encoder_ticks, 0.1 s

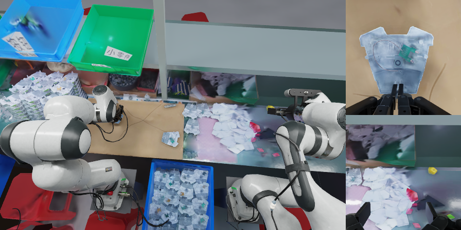R joints -6 -64 -5 -160 -1 124 -10, 346 -438 394, 48 0 -88, 1 -100 1, 90. L joints 17 -3 -14 -160 -3 156 -65, 379 406 68, 0 0 -100, 94 -34 0, 6. Camera -49 31 1155, 40 3 -91, 8 -100 0
1984,1315,1989,222,2042,3457,1940,90,2238,2009,1885,230,2011,3823,1308,6

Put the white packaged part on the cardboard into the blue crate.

1984,1315,1989,222,2042,3457,1940,90,2237,2017,1883,235,2012,3822,1305,0
